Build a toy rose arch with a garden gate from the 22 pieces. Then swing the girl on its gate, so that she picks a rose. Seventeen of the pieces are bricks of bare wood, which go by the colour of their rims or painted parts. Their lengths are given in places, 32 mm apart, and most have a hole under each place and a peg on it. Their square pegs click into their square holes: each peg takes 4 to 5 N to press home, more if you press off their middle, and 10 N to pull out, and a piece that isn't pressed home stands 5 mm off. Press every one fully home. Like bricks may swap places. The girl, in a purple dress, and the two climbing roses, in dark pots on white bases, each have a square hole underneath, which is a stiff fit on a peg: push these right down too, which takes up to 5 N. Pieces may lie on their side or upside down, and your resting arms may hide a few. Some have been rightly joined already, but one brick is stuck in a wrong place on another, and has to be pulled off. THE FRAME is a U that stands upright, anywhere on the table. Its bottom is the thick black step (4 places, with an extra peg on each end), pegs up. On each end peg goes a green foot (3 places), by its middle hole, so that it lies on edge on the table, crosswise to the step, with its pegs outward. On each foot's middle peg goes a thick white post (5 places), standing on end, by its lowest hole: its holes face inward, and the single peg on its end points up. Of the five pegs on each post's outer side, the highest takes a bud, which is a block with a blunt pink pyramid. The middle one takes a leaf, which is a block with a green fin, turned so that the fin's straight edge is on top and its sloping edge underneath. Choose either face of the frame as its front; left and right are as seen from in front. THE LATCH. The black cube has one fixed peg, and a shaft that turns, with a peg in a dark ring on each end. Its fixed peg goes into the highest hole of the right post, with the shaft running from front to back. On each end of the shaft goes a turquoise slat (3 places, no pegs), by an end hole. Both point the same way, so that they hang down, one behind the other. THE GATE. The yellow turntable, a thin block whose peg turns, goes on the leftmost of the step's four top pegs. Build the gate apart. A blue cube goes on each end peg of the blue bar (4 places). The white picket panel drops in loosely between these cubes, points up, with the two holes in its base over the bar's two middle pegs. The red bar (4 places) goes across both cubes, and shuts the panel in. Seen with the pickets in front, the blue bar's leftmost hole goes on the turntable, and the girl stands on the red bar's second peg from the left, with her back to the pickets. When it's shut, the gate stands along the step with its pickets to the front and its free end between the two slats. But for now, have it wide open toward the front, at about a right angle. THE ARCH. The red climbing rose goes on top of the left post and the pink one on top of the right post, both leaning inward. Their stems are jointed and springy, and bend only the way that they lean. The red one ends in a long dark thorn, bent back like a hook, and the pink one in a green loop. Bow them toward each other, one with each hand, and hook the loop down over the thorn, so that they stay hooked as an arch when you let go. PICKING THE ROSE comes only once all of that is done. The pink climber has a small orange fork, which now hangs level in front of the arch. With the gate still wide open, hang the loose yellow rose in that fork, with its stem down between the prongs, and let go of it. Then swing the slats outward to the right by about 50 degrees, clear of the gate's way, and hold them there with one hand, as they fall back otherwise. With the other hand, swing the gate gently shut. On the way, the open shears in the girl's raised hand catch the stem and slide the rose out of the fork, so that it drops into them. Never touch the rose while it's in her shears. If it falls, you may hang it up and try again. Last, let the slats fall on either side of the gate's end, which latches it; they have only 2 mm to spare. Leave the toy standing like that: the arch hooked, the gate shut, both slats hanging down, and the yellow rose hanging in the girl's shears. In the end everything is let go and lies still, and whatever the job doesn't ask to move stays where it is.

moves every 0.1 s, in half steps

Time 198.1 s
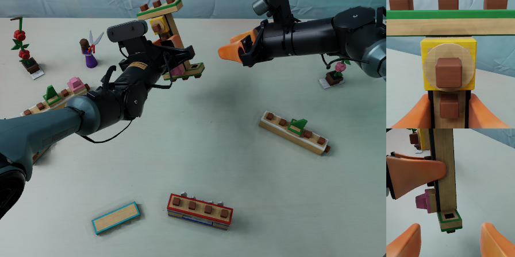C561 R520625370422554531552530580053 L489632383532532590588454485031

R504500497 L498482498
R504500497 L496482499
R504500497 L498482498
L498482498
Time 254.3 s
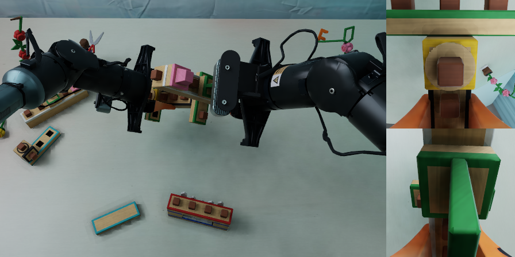C561 R516619334455579542510458590031 L492644349570568521513460591031

R486516511
R488518512
R490518510
R495516507
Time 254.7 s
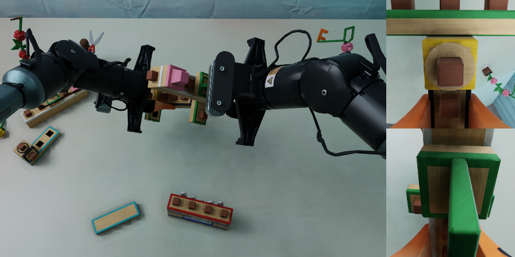C561 R515620335455579543509457590031 L492644349570568521513460591031

R497512505
R499512504
R499512504
R499510504
R499510504
R499510504
R497510505
R497510505
R499510504
R499510504
R499510504
R499510504
R499510504
R499510504
R497510505
R497510505
R499508504
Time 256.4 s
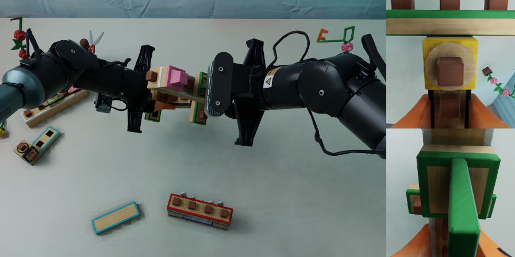C561 R515621335455579542509457590031 L492644349570568521513460591031

R499506504
R498506502
R498506502
R499506504
R498506502
R498506502
R501506504
R501506504
R498506502
R498506502
R498506502
R498506502
R498506502
R498506502
R498506502
R497508505
R497512507
R495514507496502501490
R493516507
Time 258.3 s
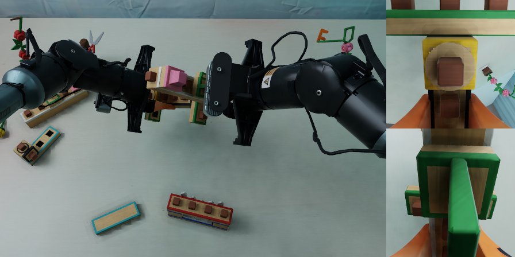C561 R514622336456579542510457590031 L492644349570568521513460591031

R493514505
R493510505
R491510506
R491512506
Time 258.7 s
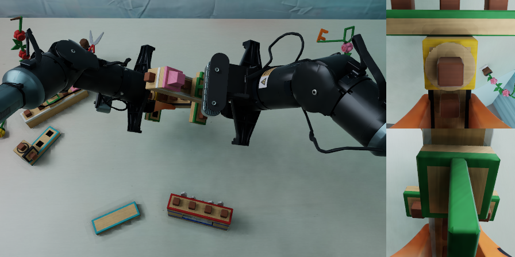C561 R514623337456579542509458590031 L492644349570568521513460591031

R491510508
R492506510
R491504506
R490500502
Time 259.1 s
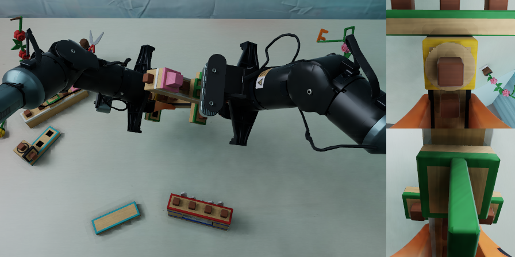C561 R513624337456580541509458590031 L492644349570568521513460591031

R490498500
R492500500
R496502501
R500506502
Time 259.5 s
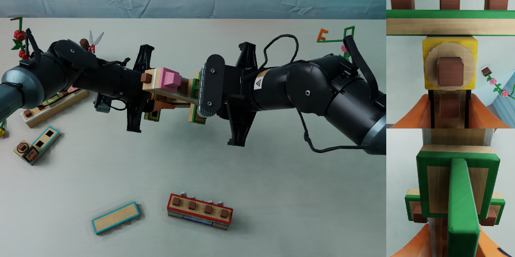C561 R512624337456580541510458590031 L492644349570568521512460591031

R501504506
R501504508
R497502505
R494502503
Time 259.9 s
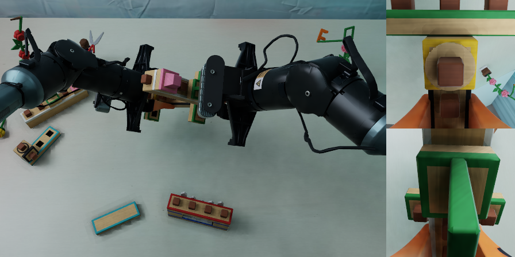C561 R512625337456579542509458590031 L491644349570568521512460591031

R494502503
R494502503
R494502503
R494502503
R496502503
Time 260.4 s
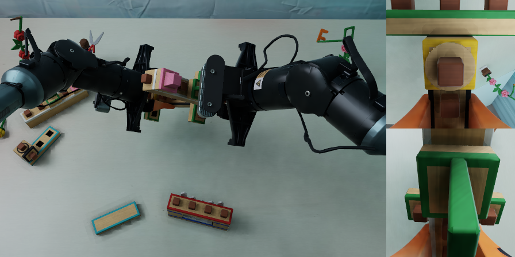C561 R512625337456579542510458590031 L491644349570568521512459591031

R496502503
R497502505
R497502505
R496502503
R496502503
R496502503
R496502503
R496502503
R496502503
R496502503
R496502503
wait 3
R504494499
R507486497
R507488495
R505490495
R504492497
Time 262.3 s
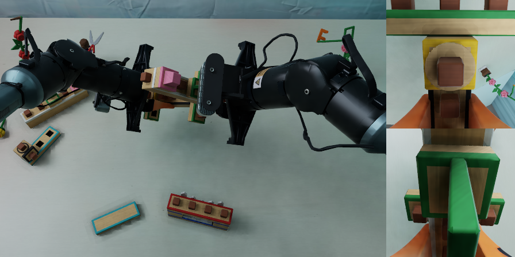C561 R512624337456580541510458590031 L491644350570568521512459591031

R500496500
R498498500
R496498501
R494496499
R493494497
R495494497
R500492498 L497500505
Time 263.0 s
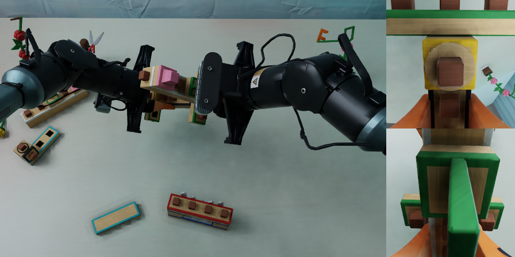C561 R511625337456580541511460591031 L492644349570568521513460591031

R502494500 L497500505
R504496501 L497500505
R509498502 L497500505
R511500502 L497500505
R508500500 L497500505
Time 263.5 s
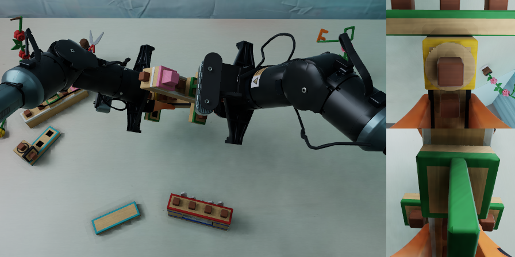C561 R511625338455580541510459591031 L492643349570568521513460591031

R508502499
R506500497
R501498494
R499496492
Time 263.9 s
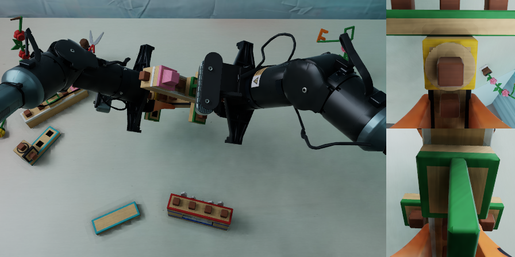C561 R511625338455579541511459591031 L492643349570568521512460591031

R497494493
R499492496
R500490500
R502492502
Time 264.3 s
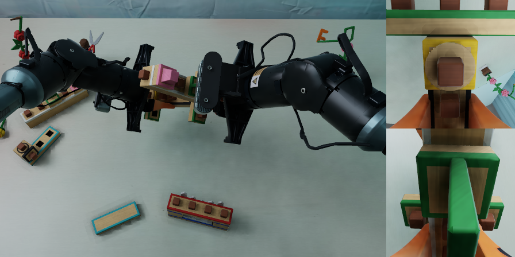C561 R511625338456580541511459591031 L492643349570568521512459591031

R507494503
R511498502
R511500502
R510500500
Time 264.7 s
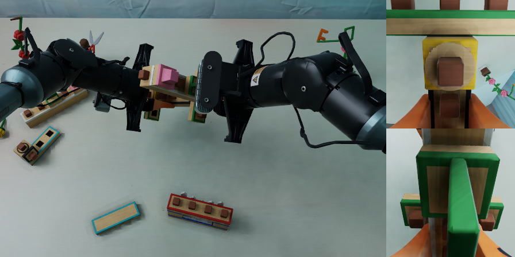C561 R511624338455579541510459590031 L491643350570568521512460591031

R508500499
R505498495
R502496491
R501498494
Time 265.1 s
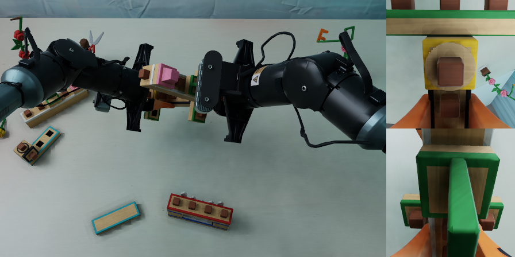C561 R511624338455579541511459591031 L491643350570568521512460591031

R501500496
R504500497
R504500497
R504500497
R504500497
R504500497
R504500497
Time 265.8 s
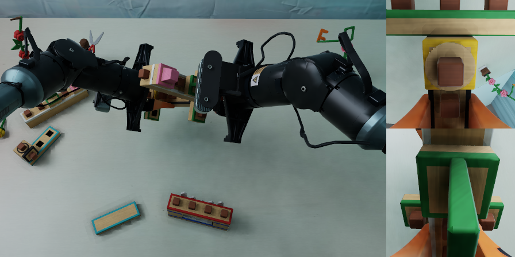C561 R511624338455579541511459591031 L491643350570568521512460591031

R504500497
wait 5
R500500498
R496502501
R494504503
R495504505
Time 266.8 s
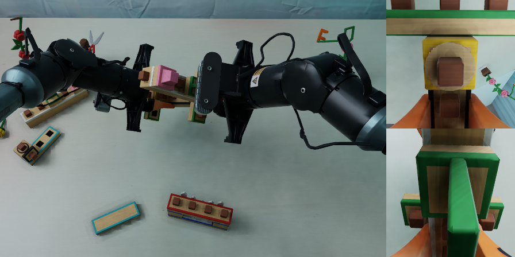C561 R511625338456579542510458590031 L492643350570568521512460591031

R493506503 L505496495500502498490
R493508503 L511490492499502496490
R493512503 L514486489499504494490
R491514504496500503490 L517482484501504494490
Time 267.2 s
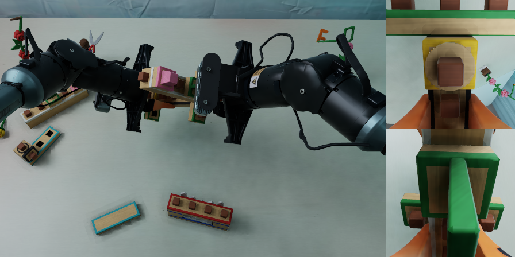C561 R511625338456579542510458590031 L492644349570568521512460591031

R491514504 L521478482500506492490
R490516502494500501490 L527472481500508492490
R488518502494502501490 L530466478500510490490
R486520503492502501490 L534462475500510490490
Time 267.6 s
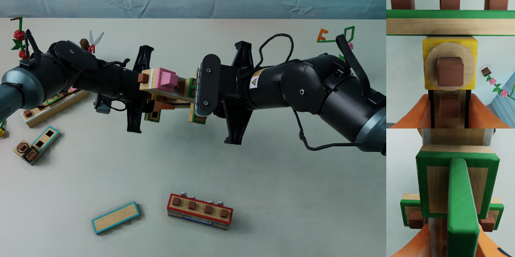C561 R511625338456579542509458590031 L492644349570568521511460591031

R486522503492502501490 L538458473500512488490
R486524503492502501490 L541454470501512485490
R486522503492500501490 L541454470502512487490
R486522501492500501490 L539456470502512487490
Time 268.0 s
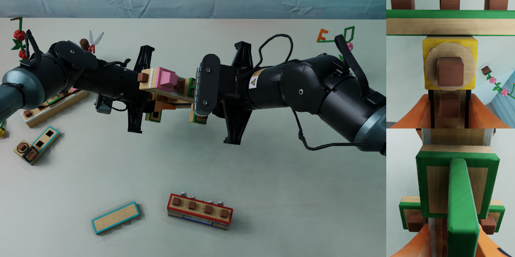C561 R511625338456579542510458590031 L492644349571568521511460591031

R486522501494500501490 L537456471500512488490
R488520500496498499490 L537456471498514490490
R486520501494500501490 L537458471500512488490
R486520501490502502490 L537458471504510487490
R486520501492502501490 L537458471502510487490
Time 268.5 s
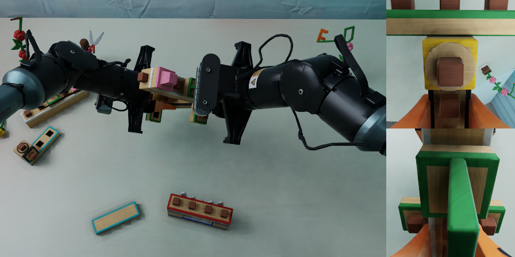C561 R511626338456579542510458590031 L492644349571567521511460591031

R486520501494500501490 L537458471500512488490
R488514502 L528464478500510492490
R490510502 L521470484501508494490
R490510502 L521470484501508494490
R493508503498500500490 L516476489501508496490
R493504503 L511480492502506498490
R494504503 L509484494
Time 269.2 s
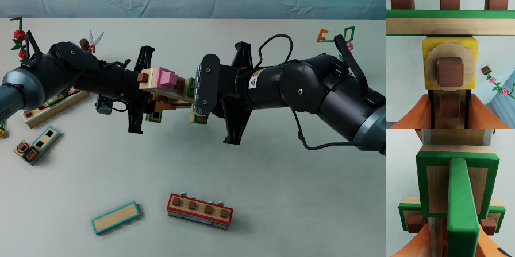C561 R511626338456580542510458590031 L492644349571567521511460591031

R494504503 L509484494502504498490
R494502503 L506486497
R496500503498500502490 L502490500502502500490
R497498505 L498494502
R496496503 L495498505502500502490
R496496503500500502490 L495498505
R496496503 L498496502
R496496503 L498496502
R496496503 L498498502
R496496503 L498496502
R496496503 L498496502
R496496503 L498498502
R496498503 L498498502
R496498501 L498496502
R496498503 L498496502
R496498503 L498498502
R496496501 L498498502
R496496503 L498498502
R496498503 L498496502
R496498503 L498496502
R496496501
R496496503 L498498502
R496498503 L498496502
R496498503 L498498502
R496496501
R496498501
R496498503
R496496503
R496498501
R496498501
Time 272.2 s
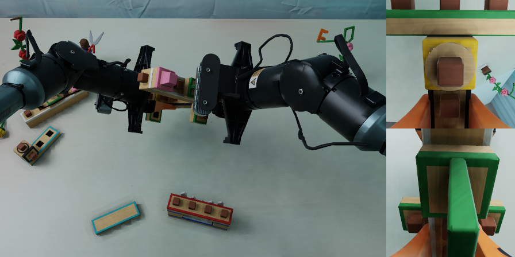C561 R511626338456579542510458590031 L492644349571568521511460591031

R496498501
R496498501
R496498501498502502523
R496498501498502502523
R498498502500500500518
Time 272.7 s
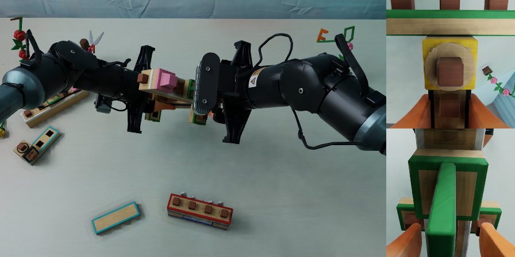C561 R510625338455579542510458590052 L492644349570568521513459590031

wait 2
R500504500
R500504500
R509490492
R517478484
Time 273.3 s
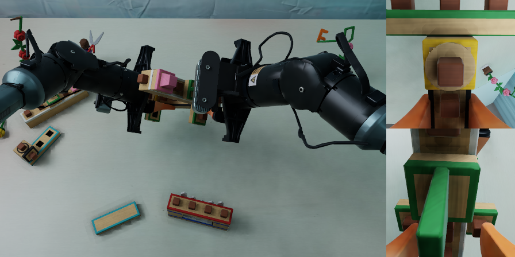C561 R510624338455579542510458590053 L492644349570568521513459590031

R531460470
R546444463
R539456470
R548484464499502492500 L508510486496508509490
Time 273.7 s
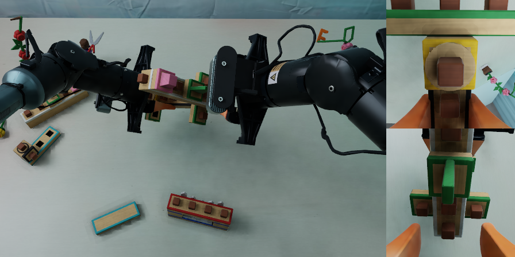C561 R515616333454578542510458590053 L492644349570568521513459590031

R558508454497500484500 L515522473495516517490
R562520452497502482500 L516528466494520520490
R566538449496500480500 L519536460492524524490
R566550449498500478500 L515540459491526526490
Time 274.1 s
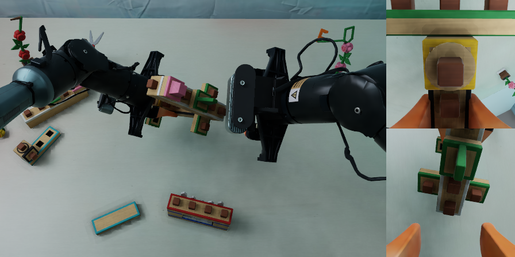C561 R523618326459581542507457590053 L494647346565575513525463590031

R562552454498500478500 L511536463493522526490
R562554454498500478500 L505538464493522528490
R562558452498498478500 L503538465493522530490
R557556455498498480500 L500536469495520529490
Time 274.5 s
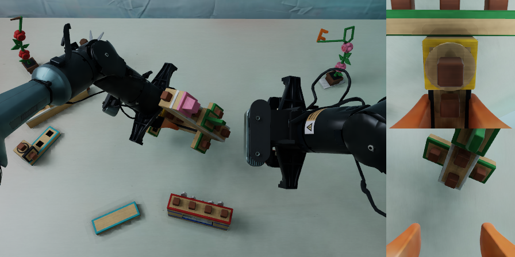C561 R532626318467585541502457590053 L494651341555584504539470587031

R539540470499498486500 L496540470496520533490
R524522485500500490500 L492544469497522539490
R513510495 L487546474498522545490
R510506498 L481546477501520547490
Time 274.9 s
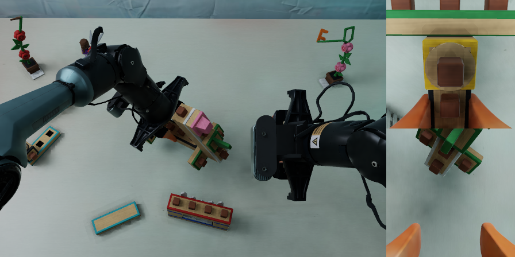C561 R535629316470586541499457590053 L493657337537593498554481582031

R510506498 L477544484503518548490
R508506499 L476542490507516548490
R507506497 L473540497509514549490
R507506497 L472540501511514549490
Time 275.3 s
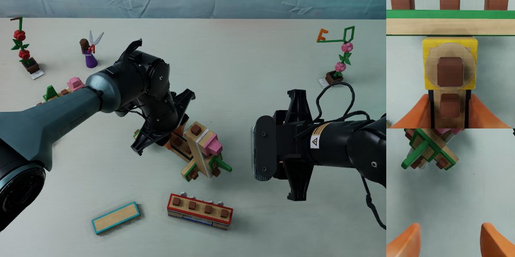C561 R535629316470586541499457590053 L490662336513599499564493576031

R508506499 L476540503509510539490
R508506499 L480538502507508525490
R508506499 L486534501503504518490
R508506499 L490530500502504512490
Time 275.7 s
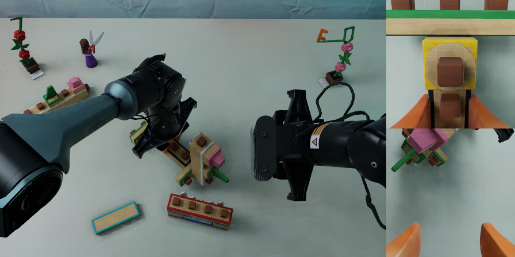C561 R535629316470586541499457590053 L488666336500600501566499575031

R508506499 L489526498502504510490
R508506499 L492524500503504507490
R508506499 L494524499503504506490
R506504497 L496528499501504506490
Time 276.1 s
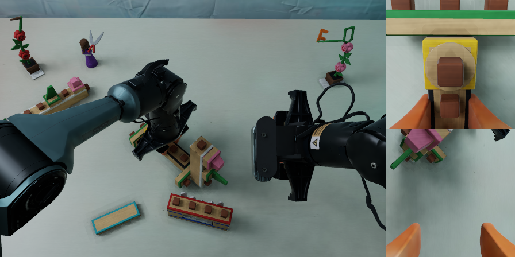C561 R535629316471587541499457590053 L487669336499600501566500575031

R504502497 L496528499501504506490
L495522497501504506490
L493516497501504506490
L493512497501504506490
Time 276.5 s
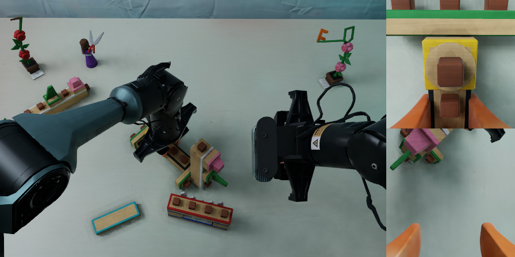C561 R536629316471587541499457590053 L487671336499600501566500575031

L493510497501504506490
L493510497501504506490
L494510499501504506490
L494510499501504506490
L494510499503504506490
L494510499503504506490
L494510499501504506490
L495508497501506506490
L495508497501506506490
L496508499503506504490
L496508499503504504490
L496508499501504504490
L494506499501504506490
L494506499501506506490
L496506499503504504490
L496506501503504504490
L496506501503504504490
L496506499501504506490
L496506499501504506490
L496506499501504504490
L496506501503506504490
L496506501503506504490
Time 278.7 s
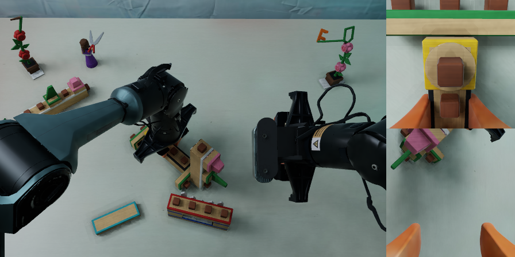C561 R536629315472587541499457590053 L487671336498600501566500575031

R480484514491508504500 L496506501503506504523
R460466526483518507500 L496506499503504504523
R453460531481520510500 L494506499501504506518
R444470537479526508500 L496486499501504506500
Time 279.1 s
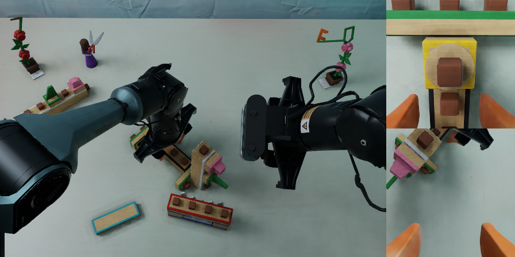C561 R530624319472589537509464593053 L488671336499600501566500575053

R434482541475530509500 L495466497501506504500
R449492532479524506500 L495470497501504504500
R449504530480524504500 L495454505505508503500
R445512531480526504500 L499440515508510500500
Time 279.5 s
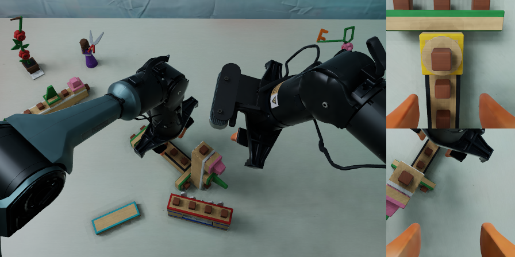C561 R521623324474592530523476594053 L489665337500600503567498575053

R447514530482526503500 L499438516508512500500
R440524530480526504500 L486444531512522500500
R434534529480528502500 L468454547513532502500
R444534525482526501500 L464468548513532504500
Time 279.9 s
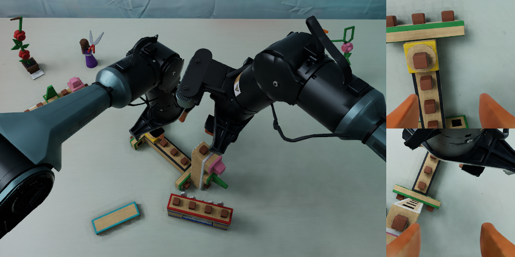C561 R511627328477594523538487592053 L488655343505600509574491567053

R445544521484526499500 L458476547511534506500
R444552517483526497500 L453480543509536506500
R444556517483526497500 L451482542510536508500
R447566512483524495500 L448484538510534508500
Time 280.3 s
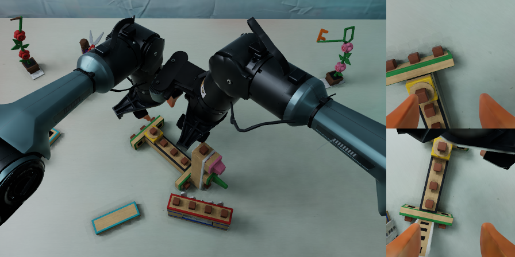C561 R503635331481597517551495586053 L482652352506599513584488553053

R451572509485524495500 L448486536508536511500
R454576507485524495500 L446486537508536511500
R460580506487522494500 L440488536509538513500
R464582505491518496500 L435492535509540513500
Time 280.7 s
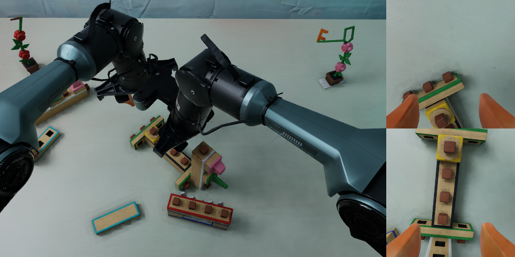C561 R497649330488599509561500579053 L475649358506599516592488536053

R468572504493514497500 L440494530507536513500
R475564507496510499500 L434494529507540515500
R483564505498506498500 L426492530507544515500
R487546507 L441494523505534513500
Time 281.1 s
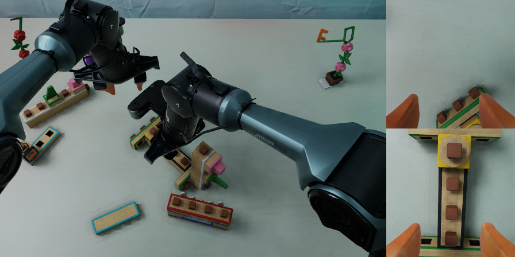C561 R493659330490599507566501575053 L465648364505598518598492516053

R491540506 L437496522505536513500
R493538505 L429498522503540516500
R495530505 L444500515503534514500
R495522505 L436502514501536514500
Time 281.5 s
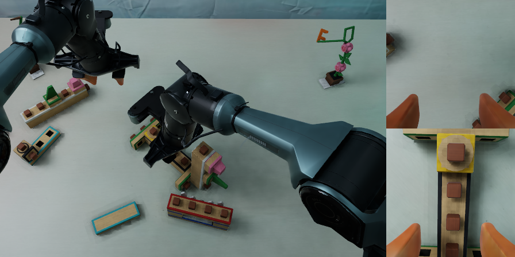C561 R493663331490599507566501575053 L456647368504598519600496498053

R497514505 L427504514501540516500
R496510503 L443504509501534514500
R496510503 L434508508499536515500
R496510503 L426510506499540516500
